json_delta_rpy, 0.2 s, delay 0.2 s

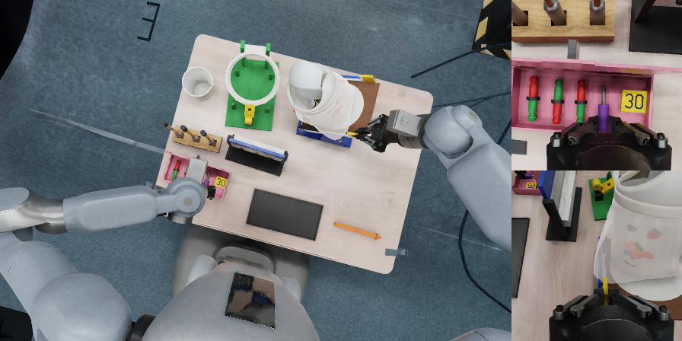R 480 -189 170, 0 41 -91, 100 1 0, 7. L 232 190 18, 8 1 -100, 1 -100 -1, 15. Camera 273 36 1138, 4 1 -100, 26 -97 0

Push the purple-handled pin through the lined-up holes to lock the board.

{"right": {"grip": 0.00}, "left": {"position": {"x": -5.4, "y": 1.1, "z": 0.0}, "grip": 0.00}}
